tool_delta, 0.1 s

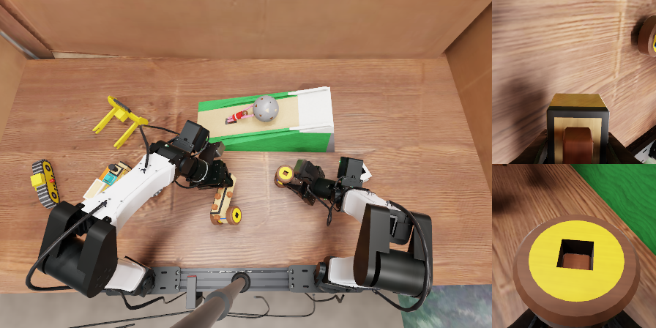R 129 806 227, -77 51 38, 45 0 90, 31. L -60 765 206, 57 82 -7, 82 -57 -4, 31. Camera 850, 0 95 33, 100 0 0

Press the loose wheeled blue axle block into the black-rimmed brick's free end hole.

R530504490500503497469 L487507499479497481469
